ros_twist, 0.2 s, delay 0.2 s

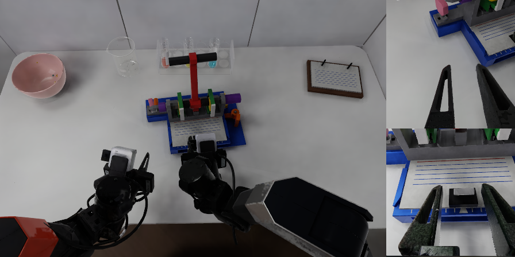R 364 -4 58, 93 11 -35, 12 -99 1, 38. L 299 137 106, 91 -23 -35, -24 -97 0, 24. Camera 68 17 696, 46 -1 -89, -1 -100 0

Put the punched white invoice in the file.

right_twist: {linear: {x: 0.012, y: 0.001, z: -0.012}, angular: {x: 0.00, y: 0.00, z: 0.00}}
right_gripper: {position: 0.035}
left_twist: {linear: {x: 0.000, y: 0.000, z: 0.000}, angular: {x: 0.00, y: 0.00, z: 0.00}}
left_gripper: {position: 0.024}
